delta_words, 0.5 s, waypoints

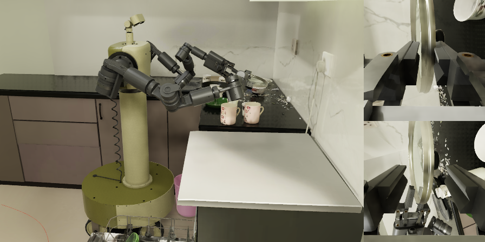R 341 388 1652, 37 26 89, -29 94 -15, 46. L 311 376 1784, 82 42 -40, -38 91 18, 15. Camera 1431, 0 34 94, 100 0 0

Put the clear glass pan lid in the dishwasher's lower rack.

R right 6 down 8 away 20 tipaway 2 tipright 1 close 46 L right 0 tipaway 0 close 15
